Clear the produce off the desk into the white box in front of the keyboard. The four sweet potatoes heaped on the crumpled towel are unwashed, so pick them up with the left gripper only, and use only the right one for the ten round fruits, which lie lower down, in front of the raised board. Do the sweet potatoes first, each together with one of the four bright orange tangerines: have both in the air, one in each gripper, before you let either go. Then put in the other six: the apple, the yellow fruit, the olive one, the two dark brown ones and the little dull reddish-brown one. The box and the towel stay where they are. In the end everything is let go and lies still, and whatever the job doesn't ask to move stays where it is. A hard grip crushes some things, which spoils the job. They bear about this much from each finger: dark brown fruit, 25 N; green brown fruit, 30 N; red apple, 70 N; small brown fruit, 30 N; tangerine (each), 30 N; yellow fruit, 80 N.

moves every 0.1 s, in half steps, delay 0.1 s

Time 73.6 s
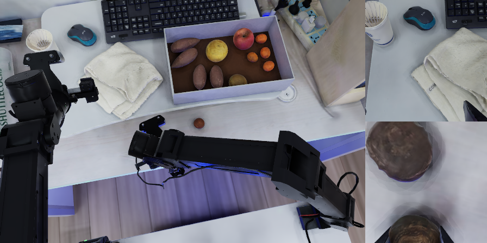C572 R488705294493595529591494540038 L433651324486565575599503515087

hold
hold
R502482502500500500494
R503464505500500500504
R520426526500504502500
R534394548500506502500
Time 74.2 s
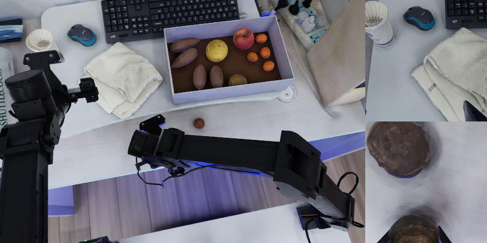C572 R489700294494596528591494540036 L433651324486565575599503515087

R555382572502508502500
R570388581502508500500
R582400581500508498500
R586404579498508500500
R594414581500508500500
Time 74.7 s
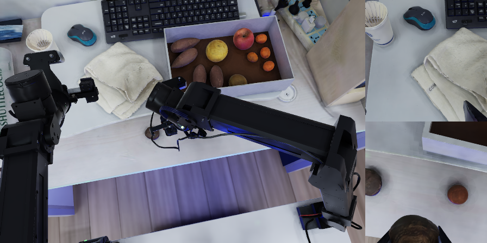C572 R502677312495596529594495532036 L433651324486565575599503515087

R599422584500508500500
R602448590500510500500
R603470599500510500500
R599508600500510500500
R593532599500508500500
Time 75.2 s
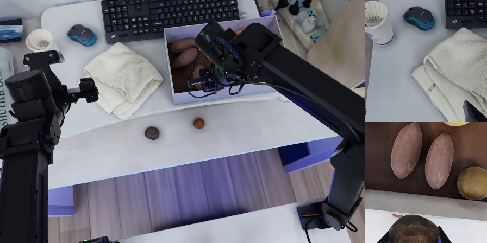C572 R527665334498596529597496522036 L433651324486565575599503515087

R584554589502508502500
R575566582504506503500
R560570565504504503500
R548568555504502503500
R532558538
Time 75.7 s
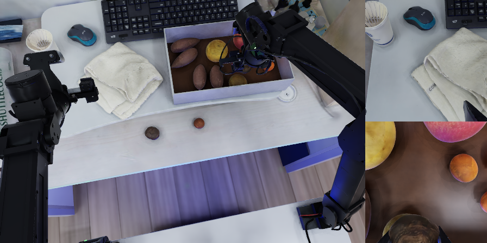C572 R548680353500596528599496514036 L433651324486565575599503515087

R522550528504500503500
R509534518
R502524512
R499512508
R497504506
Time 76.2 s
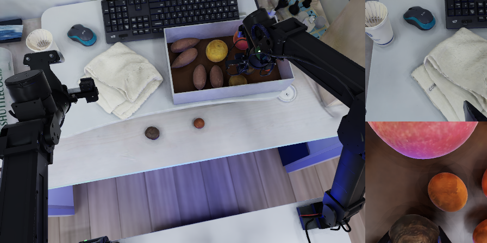C572 R551688356500596529599496514036 L433651324486565575599503515087

R499502504
R499500504
R499500504
hold
hold
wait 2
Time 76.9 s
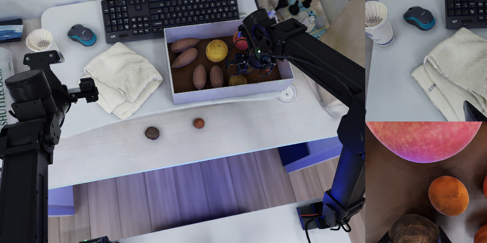C572 R551688356499595530599497514036 L433651324486565575599503515087

hold
R500500500500500500514
R500500500500500500512
R496482497500500500508
R494466497
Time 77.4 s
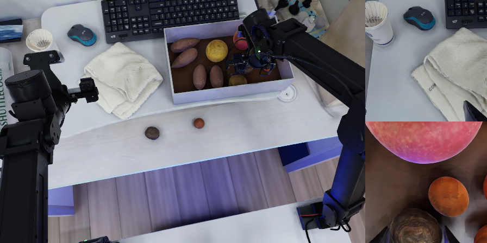C572 R551688356499595530599497514047 L433651324486565575599503515087

R476426484500498500500
R460396473502494500500
R429388452504490501500
R415398441504488499500
R399430426505488497500
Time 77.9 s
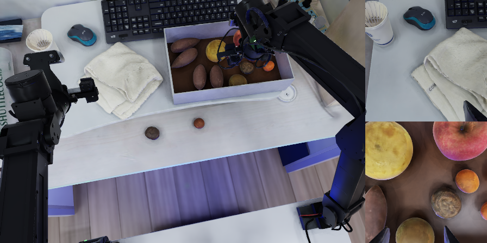C572 R537667350495594533598498522047 L433651324486565575599503515087

R392456421505490497500
R388486416505490497521
R388500416507490497521
R390514419508492499512
R392524417508492499500
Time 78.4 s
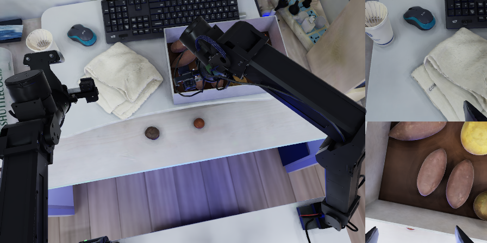C572 R512662333491593536594496533067 L433651324486565575599503515087

R396540420510492502500
R400552420511492504500
R411572428511492504500
R418588433510492504500
R437594451510494504500
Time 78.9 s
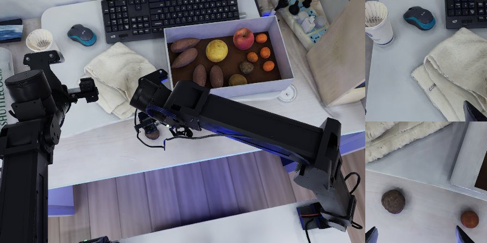C572 R488676312486591539590495543068 L433651324486565575599503515087

R451592465509496506500
R471566489507500505500
R481542503505502505500
R493514507506502503500
R497502506
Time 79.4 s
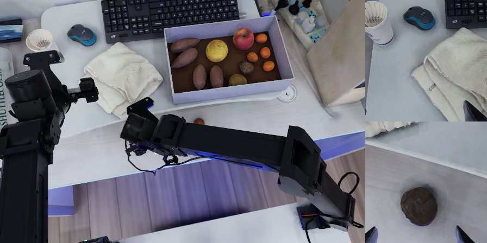C572 R480693305483590541589496546068 L433651324486565575599503515087

R501498506
R501496504
R501496504
R501498504
hold
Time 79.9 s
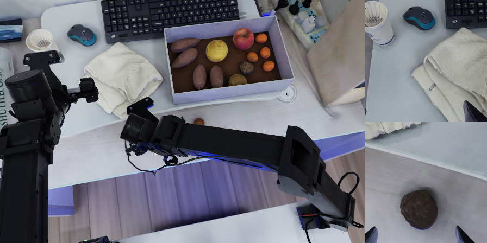C572 R480694305483589542589496546068 L433651324486565575599503515087

hold
hold
hold
R497516504
R494534509
R491550515
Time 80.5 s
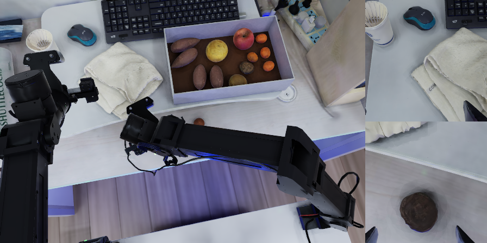C572 R479696306483589543589496545068 L433651324486565575599503515087

R493552517
R494536513500500500495
R495524507500500500495
R497512504500500500490
R499506504498498500490
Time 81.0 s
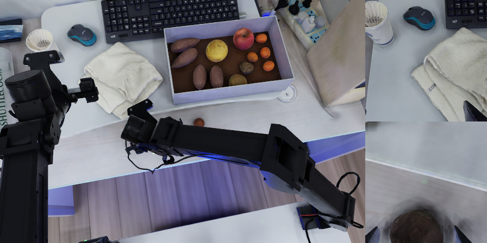C572 R478704308484589543589495544061 L433651324486565575599503515087

R499500504500498500490
R500500502500498500490
R498500500498500502490
R500500500498500500490
R500500500498500500490
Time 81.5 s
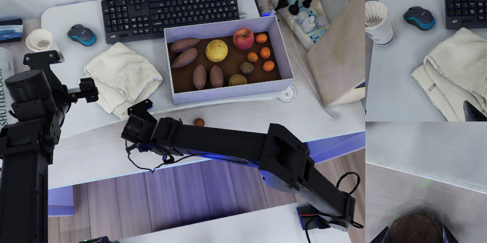C572 R478704309484589543589495545044 L433651324486565575599503515087

R500500500498498500491
R502500500498500500494
hold
R500500500
hold
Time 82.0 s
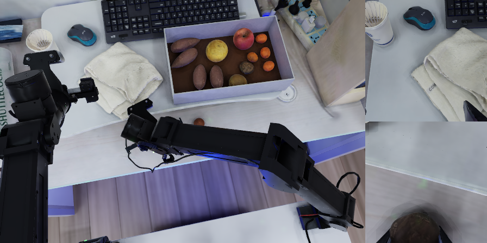C572 R478704309483589543589495545037 L433651324486565575599503515087

R502480500500500500504
R502458498
R511408510502502502500
R518364523501506506500
R541346543501510506500
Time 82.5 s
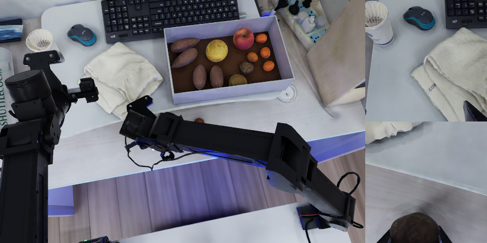C572 R479695310484589542589495544037 L433651324486565575599503515087

R562354553498510502500
R593384562495512493500
R610406567493512491500
R627440574492514487500
R635464578490512484500
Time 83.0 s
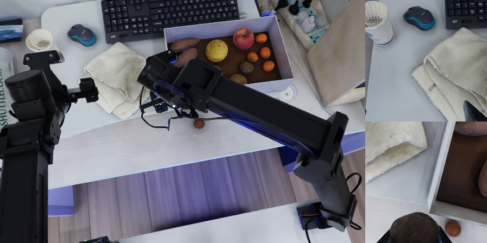C572 R500665327491590541594495533037 L433651324486565575599503515087

R640490574489512484500
R643506569487512484500
R644522559484512485500
R645532553482512485500
R641540540480514486500
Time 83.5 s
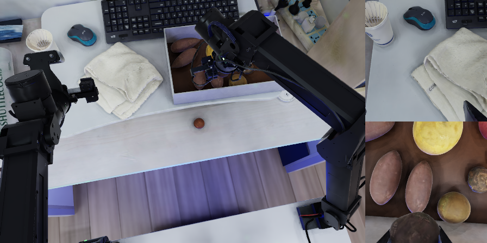C572 R531667343506595532596486523037 L433651324486565575599503515087

R637546529480514488500
R613556515479512490500
R592560509483512493500
R550562504488506498500
R524564502494504499500
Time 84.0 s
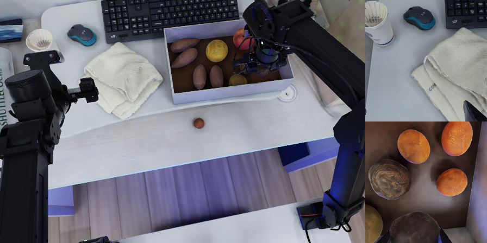C572 R561681349518597514597481512037 L433651324486565575599503515087

R504550503
R500534502
R500516502
R500506500
hold
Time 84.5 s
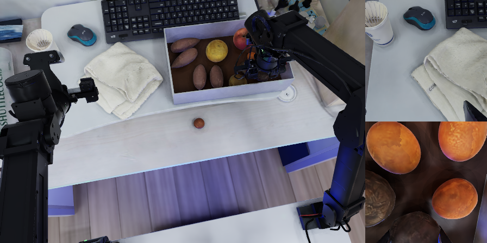C572 R561688349518597514597481512037 L433651324486565575599503515087

hold
hold
R498502498498500500514
R498500500498500500512
R496482497500500500508
R495464495
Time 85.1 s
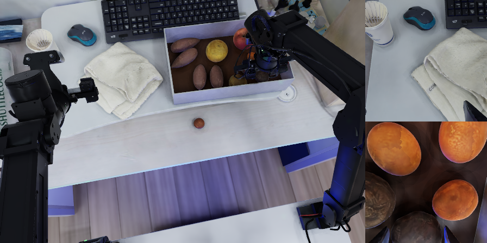C572 R561688349518598513597481512048 L433651324486565575599503515087

R475426482510498502500
R459394469518498503500
R426394447532498505500
R410414434540498505500
R392452421543498507511
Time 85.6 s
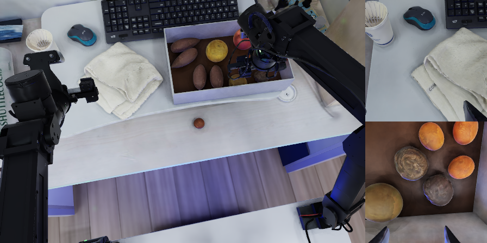C572 R550670342514595527597482513048 L433651324486565575599503515087

R388476420547502510511
R390508419546504516507
R394528421547504522500
R408558430545504524500
R419578438542504525500
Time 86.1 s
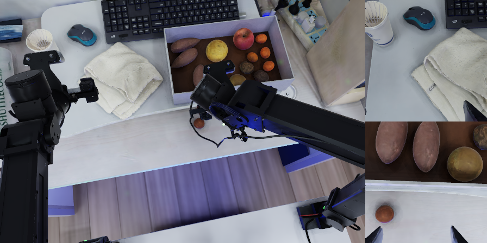C572 R525672319505583556598485514059 L433651324486565575599503515087

R444590458534506524500
R462592475529506521500
R480566499522506516500
R486540510514504511500
R489510514511504508500
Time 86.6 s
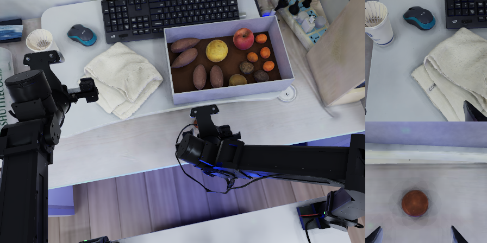C572 R516693309496571570599494512059 L433651324486565575599503515087

R496500510508502503500
R501496506
R503496507
R501494506
R501494506
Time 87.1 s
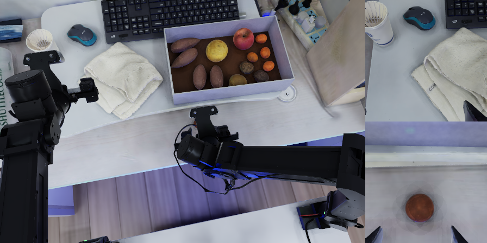C572 R515694310494569572599497511059 L433651324486565575599503515087

R501496504
hold
hold
hold
hold
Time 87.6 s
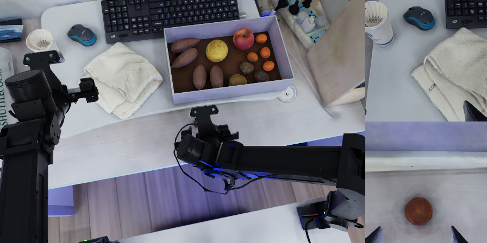C572 R516693310495568573599496510059 L433651324486565575599503515087

R499512508
R497524516
R496538524
R493544527
R492540523
R491534517
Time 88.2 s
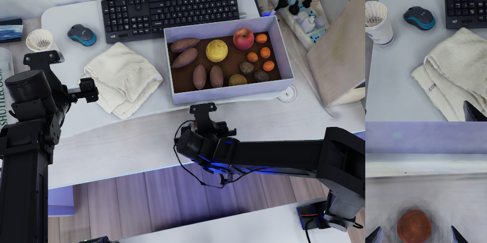C572 R516700315496567574599495509059 L433651324486565575599503515087

R492522509498498502464
R493516505498498502464
R494510501496498501476
R494506499496498501494
R494504497
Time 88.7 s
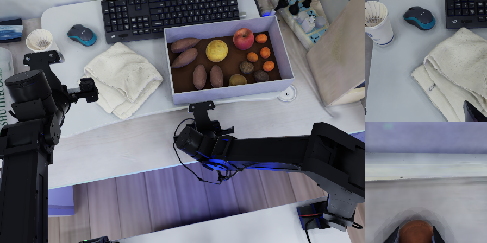C572 R515703318496567574599496509027 L433651324486565575599503515087

R496506497
R496506497
R496504497498498502506
R496502497
R496502497
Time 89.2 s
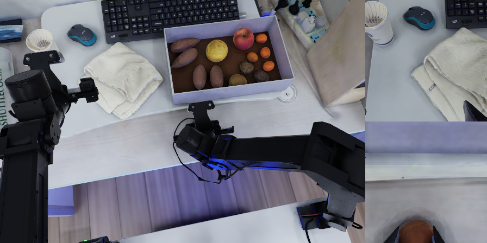C572 R515704318495568574599496510027 L433651324486565575599503515087

hold
hold
R499484496500500500504
R497466491
R493420493498498498500
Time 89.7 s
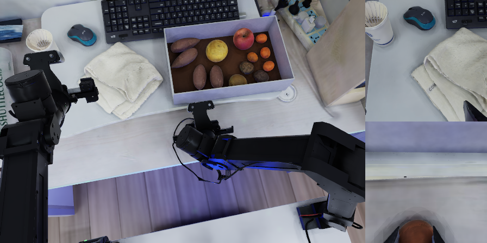C572 R514703317495568573599496511027 L433651324486565575599503515087

R490380500498498500500
R502356514496496497500
R515358519493494493500
R535382534490490488500
R547404544488488488500
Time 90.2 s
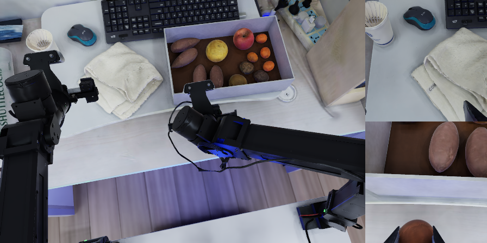C572 R512675319491571570599497515027 L433651324486565575599503515087

R561446569486480487500
R570474591484476487500
R573508608486472489500
R570530613489468492500
R561550606491466494500
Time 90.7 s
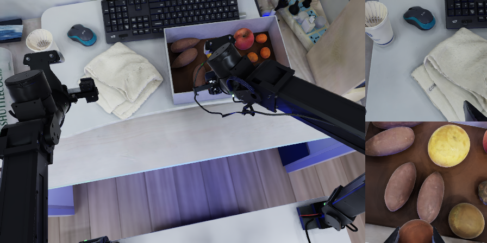C572 R527668340488580558595494529027 L433651324486565575599503515087

R554552600494468497500
R541550582496474499500
R533550568498478500500
R518544548500484500500
R508540536502490500500
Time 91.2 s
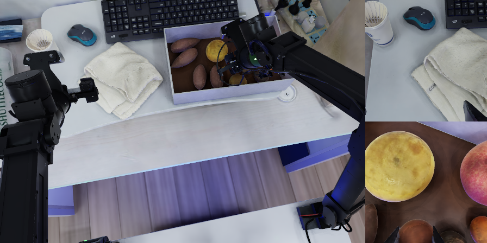C572 R540683359480585548588494547027 L433651324486565575599503515087

R500526522504494501500
R497514516
R498502510
R501500504
hold
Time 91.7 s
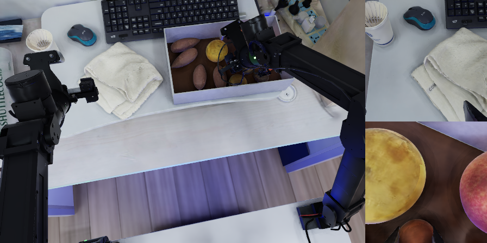C572 R540689362478585548586494550027 L433651324486565575599503515087

R502496502
R502496502
R502496502
R502496502
R502496502
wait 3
R500498500500500500514
R500496500500500500512
R503482496500500500508
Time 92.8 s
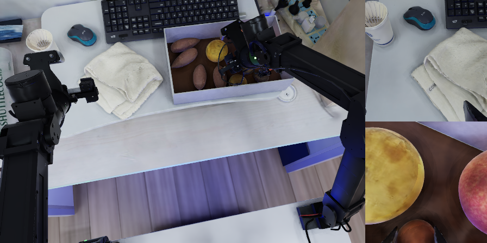C572 R540689363478585548586494550034 L433651324486565575599503515087

R503468494
R514434480
R522408465
R531390448498500500540
R537388439498500500540
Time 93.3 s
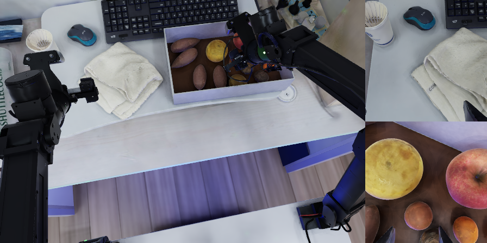C572 R544671358477584550587494550051 L433651324486565575599503515087

R537406437494500499536
R532420445494500499517
R521450459494500497506
R515470470
R509490483
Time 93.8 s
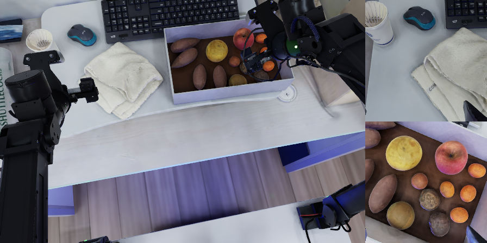C572 R550654348477584550587494549086 L433651324486565575599503515087

R504498490
hold
hold
hold
hold
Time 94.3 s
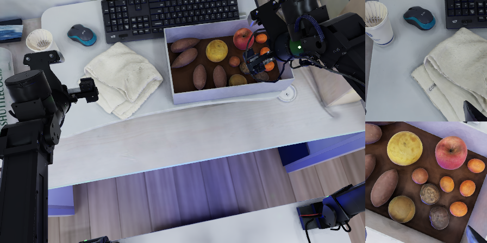C572 R550653347478585548587494550086 L433651324486565575599503515087

hold
hold
hold
hold
hold
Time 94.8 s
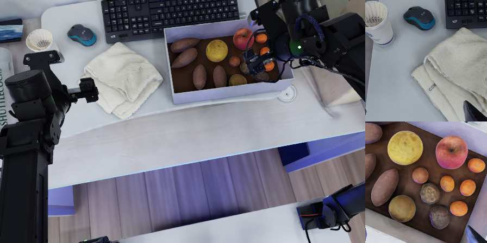C572 R550653347478585548587494550086 L433651324486565575599503515087

hold
hold
hold
hold
hold
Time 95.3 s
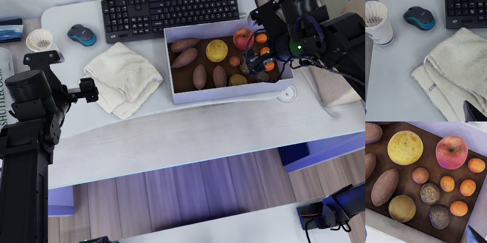C572 R550653346478585548587494550086 L433651324486565575599503515087

done
